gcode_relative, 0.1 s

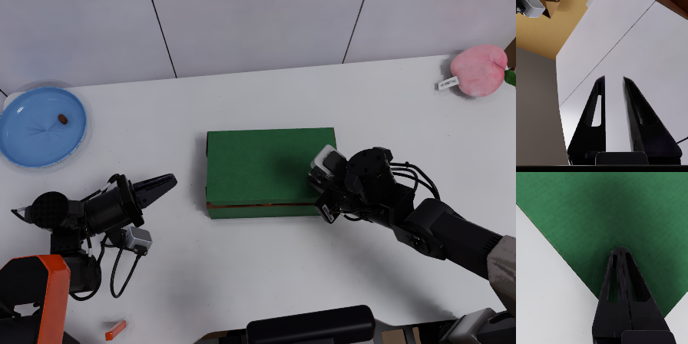R 314 -80 125, 54 51 -67, 69 -72 1, 0. L 328 176 172, 37 -93 -2, 71 30 -63, 15. Camera 74 50 870, 34 -4 -94, -11 -99 0

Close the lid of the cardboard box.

T1 G91 G1 X-0.4 Y-0.4 Z-2.3
T2 G91 G1 X0.0 Y0.0 Z0.0 A0.0 B0.0 C0.0 S14.9
